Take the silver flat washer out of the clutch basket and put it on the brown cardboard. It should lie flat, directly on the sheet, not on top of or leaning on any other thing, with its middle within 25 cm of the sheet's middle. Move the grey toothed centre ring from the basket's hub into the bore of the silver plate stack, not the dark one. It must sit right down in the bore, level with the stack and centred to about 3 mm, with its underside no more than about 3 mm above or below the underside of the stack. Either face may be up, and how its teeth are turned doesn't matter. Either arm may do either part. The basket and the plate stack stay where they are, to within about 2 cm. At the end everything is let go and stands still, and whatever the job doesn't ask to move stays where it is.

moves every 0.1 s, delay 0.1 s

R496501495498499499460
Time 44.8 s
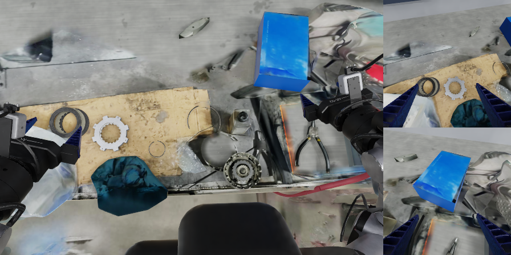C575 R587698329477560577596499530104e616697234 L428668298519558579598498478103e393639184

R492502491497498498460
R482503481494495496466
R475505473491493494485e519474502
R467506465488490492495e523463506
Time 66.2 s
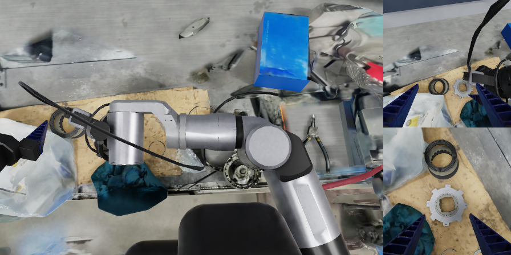C575 R443712305457587524535492593079e534646278 L415654298519558579598498478103e390645190

hold
hold
hold
hold
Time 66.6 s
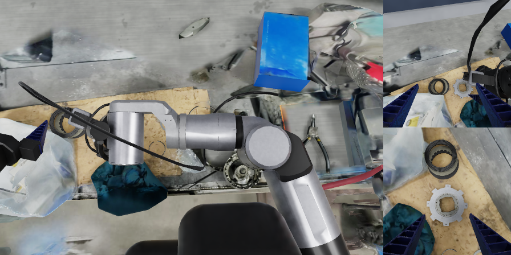C575 R443712305457587524535492593079e534646278 L415654298519558579598498478103e390645190

done
